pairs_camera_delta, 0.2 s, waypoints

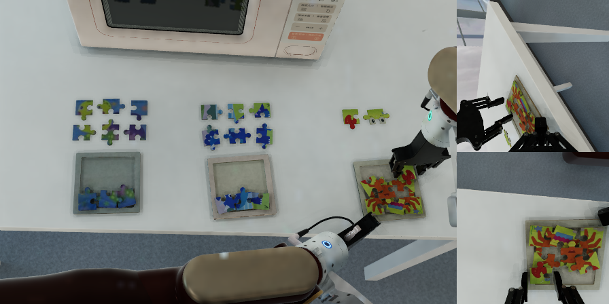R 315 30 948, -3 44 90, -99 9 -8, 36. L 244 120 918, 64 -18 75, -51 63 59, 0. Camera 892, 8 -36 -93

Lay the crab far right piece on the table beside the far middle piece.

R: position x=+0 y=+2 z=+7 rotation rx=+0.1 ry=-0.1 rz=+0.2 grip=-1 | L: position x=-2 y=+1 z=+2 rotation rx=+0.0 ry=-0.5 rz=+0.1
